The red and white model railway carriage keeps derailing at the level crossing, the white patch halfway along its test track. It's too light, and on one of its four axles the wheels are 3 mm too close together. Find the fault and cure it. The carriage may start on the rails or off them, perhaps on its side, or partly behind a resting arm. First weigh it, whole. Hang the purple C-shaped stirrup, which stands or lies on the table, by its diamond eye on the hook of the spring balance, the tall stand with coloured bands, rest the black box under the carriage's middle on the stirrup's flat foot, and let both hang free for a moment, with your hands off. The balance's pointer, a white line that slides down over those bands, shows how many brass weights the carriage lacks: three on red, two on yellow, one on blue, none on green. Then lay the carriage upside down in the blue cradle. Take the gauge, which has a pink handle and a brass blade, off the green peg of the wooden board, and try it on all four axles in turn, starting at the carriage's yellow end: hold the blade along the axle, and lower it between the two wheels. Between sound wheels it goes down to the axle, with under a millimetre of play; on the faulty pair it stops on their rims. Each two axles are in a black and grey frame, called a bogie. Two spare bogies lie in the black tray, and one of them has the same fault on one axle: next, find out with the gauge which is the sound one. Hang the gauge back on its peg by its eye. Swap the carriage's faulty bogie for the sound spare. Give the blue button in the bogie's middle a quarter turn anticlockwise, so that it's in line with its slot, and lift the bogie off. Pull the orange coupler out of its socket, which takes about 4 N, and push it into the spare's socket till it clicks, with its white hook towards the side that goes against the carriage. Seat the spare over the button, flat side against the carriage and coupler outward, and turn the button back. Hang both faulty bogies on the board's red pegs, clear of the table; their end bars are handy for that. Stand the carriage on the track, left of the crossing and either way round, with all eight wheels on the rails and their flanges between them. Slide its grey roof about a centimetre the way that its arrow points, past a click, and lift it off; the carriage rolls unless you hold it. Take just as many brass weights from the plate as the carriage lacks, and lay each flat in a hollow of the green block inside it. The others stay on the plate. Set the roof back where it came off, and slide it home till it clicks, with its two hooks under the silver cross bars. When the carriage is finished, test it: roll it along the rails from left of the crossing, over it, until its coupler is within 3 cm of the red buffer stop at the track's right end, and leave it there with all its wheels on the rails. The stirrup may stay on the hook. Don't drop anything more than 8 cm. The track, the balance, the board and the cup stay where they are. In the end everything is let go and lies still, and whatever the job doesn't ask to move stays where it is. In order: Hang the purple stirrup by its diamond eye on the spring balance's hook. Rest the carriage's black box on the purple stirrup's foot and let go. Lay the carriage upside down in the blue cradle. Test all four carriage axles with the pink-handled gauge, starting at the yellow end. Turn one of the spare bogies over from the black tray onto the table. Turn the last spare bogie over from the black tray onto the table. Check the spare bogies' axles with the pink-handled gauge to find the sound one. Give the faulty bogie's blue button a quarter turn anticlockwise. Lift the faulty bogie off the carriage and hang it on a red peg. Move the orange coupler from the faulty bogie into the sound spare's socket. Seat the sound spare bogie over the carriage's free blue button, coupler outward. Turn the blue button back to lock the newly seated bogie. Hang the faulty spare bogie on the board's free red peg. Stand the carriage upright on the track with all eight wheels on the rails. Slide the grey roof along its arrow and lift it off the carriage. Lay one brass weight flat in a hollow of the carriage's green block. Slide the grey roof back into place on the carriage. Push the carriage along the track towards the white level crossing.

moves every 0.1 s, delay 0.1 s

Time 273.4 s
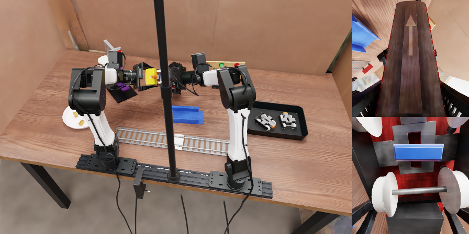C549 R483684469411536528497433574089 L479676462592526528498431572068

R500502505500503498500
R502500505500503498460
R502501505500503498460
R502502504500503498460
R502503503500502499460
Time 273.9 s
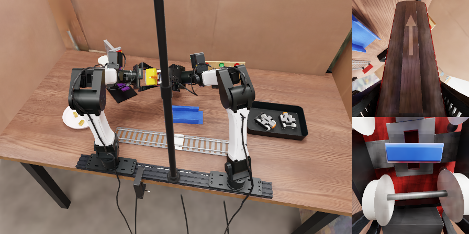C549 R483684470411536529497433574068 L480676462592526528498431572068

R502503503499502499460
R502503503499502499460
R502503503
R502502503
R501502502
R501502502
R501502502
R501502502
R501502502
R501502502
R501501502
R501501502
R501501502
R502501502
R501501501
R501501501
R502501501
R501501501
R501501501
R501501501
R501501501
R501501501
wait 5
L500500500500500500522
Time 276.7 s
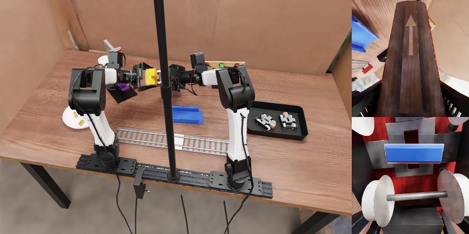C549 R483684470411536529497433574068 L479676462592526528498431572068

L500500500500500500522
L500500500500500500519
R496487493505494503490 L497510505495496503500
R493476488507490505490 L496515507493495504500
R492476488507490505490 L496515508493495504500
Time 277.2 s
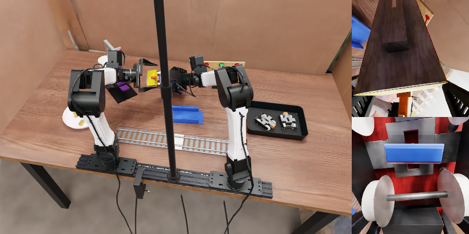C549 R485691474417543535501438579068 L480672460594522525499427568089

R492477488506490505490 L484507507496494504500
R493478489506491505490 L472499505498494503500
R494480490504493504490 L464491500502496502500
R496484492503495504490 L461485495506498501500
R497491494501497502490 L468485492507501500500
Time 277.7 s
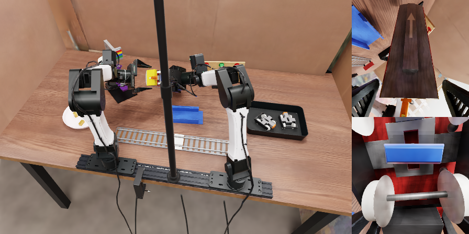C549 R484687472414539532498434575068 L472674460592528528496435576089

R499500497 L473487494509503500500
R500505499 L487491496510504500500
R500506500 L496498499510504499500
R503491498498502496490 L501500498506503499500
R505476496498504493490 L501501498502501498500
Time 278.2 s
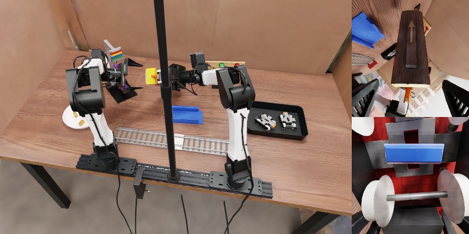C549 R484686469413539529496436577068 L465670458592528528499431572089

R504466501502505494490 L500502498
R505460505505507491490 L500502497
R507467502501508487490 L501503496498501498500
R510480498497509483490 L501503496498501498500
R511488499496510481490 L500503497
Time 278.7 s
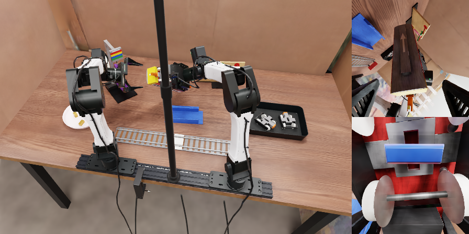C549 R488681463422557527492449586068 L465670458592527529499429570089

R512492500496511481490 L499504495504502502500
R513493501496512481490 L497504493510503505500
R513500502494511481490 L496504491517505508500
R512508503493511480490 L496505490522507510500
R513511503492511480490 L497506488525508511500
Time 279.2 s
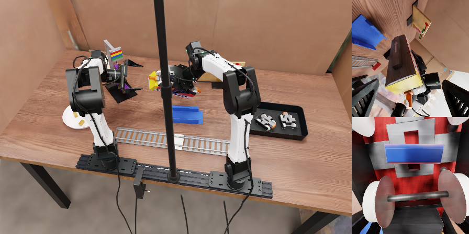C549 R495683457443579523490465593068 L464671455592528526505423563089

R514515501490512479490 L497506488526509511500
R510516505493510484490 L497505491520506509500
R510516506494509484490 L497504493520506509500
R510514504494509484490 L498503493518506508500
R510513502493508484490 L498502493516506507500
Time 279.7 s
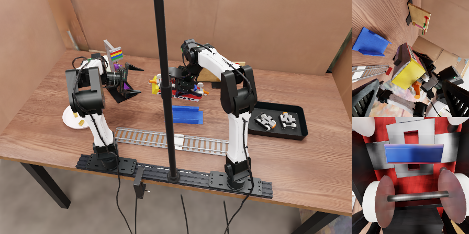C549 R500686453462591517492479597068 L464673452592530524517411543089

R507511505496507487490 L498502494514504506500
R507512506497507489490 L498501496513503506500
R507513505496507489490 L498501496512503506500
R507513503495507488490 L498501496512504506500
R507513504495506487490 L498501495512504506500
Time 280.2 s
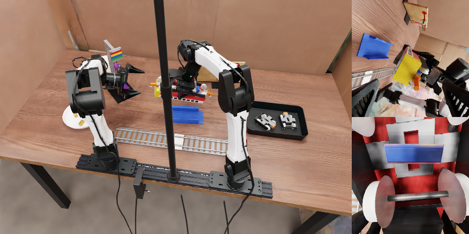C549 R502687450472595512496486599068 L465673451592530523523407529089

R507513504496506488490 L498501496512504506500
R505512507498505490490 L498500497510502505500
R504511508499504492490 L498500498507501504500
R503510508499503493490 L498500498504500503500
R502510507499502494490 L498501498502500503500
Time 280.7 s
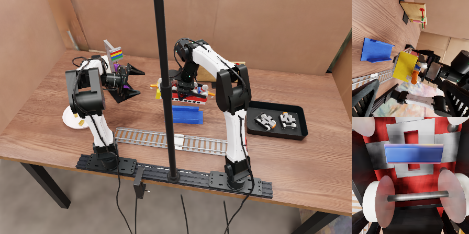C549 R504688450478597510498489599068 L465673450592531522527406519089

R502510507500502494490 L498501498502500503500
R502510507500502494490 L498501498501499503500
R502509505500502495490 L498500499
R502505504500501497490
R501501502
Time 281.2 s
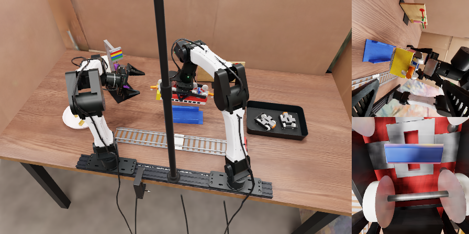C549 R504690451483598510499490599068 L464673450592533523529406517089

hold
hold
hold
hold
R505509493495503494490 L500501496507503502500
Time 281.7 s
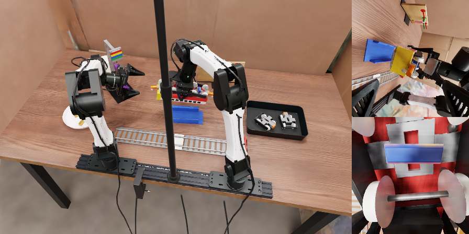C549 R504690452484598510499489599068 L464673450591533523530406518089

R511518487490506487490 L500502492514506505500
R512531487490506486490 L500502491520508507500
R512540490492505488490 L499502492522509508500
R512538491494504491490 L499502494520508507500
R512537489494503493490 L499503493522509508500
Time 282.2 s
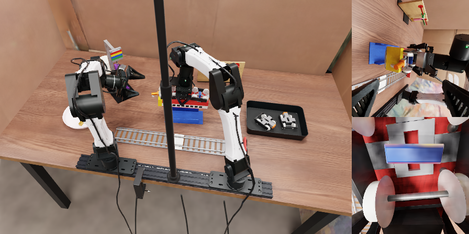C549 R507698448496600502504498600068 L464674446591536522536407501089

R509536490495502495490 L499503491524509508500
R505523495498501497490 L499502491526510509500
R503510499499501498490 L499502490527511510500
R503505498 L499503491527511510500
R503505498 L499504490528511510500
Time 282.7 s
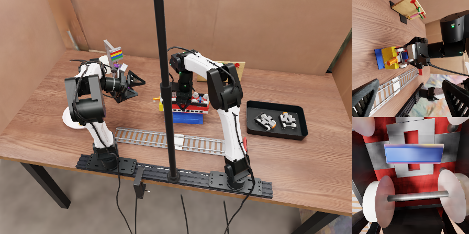C549 R507704448498600501506499600068 L464675443589539523545416471089

R503505498 L499504490528512510500
R503505498 L500503490527512510500
R503505498 L499503491527512510500
R502505498 L499503491527511510500
R502505498 L499503491527511510500
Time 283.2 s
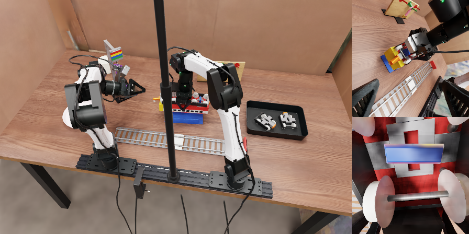C549 R507704448498600501506499600068 L463676439587543525548435441089

R502504498 L499503490527511510500
R502503498 L499503491527512510500
R501503498 L499504491527512510500
R501503498 L499504491527512510500
R501503498 L499503491525511510500
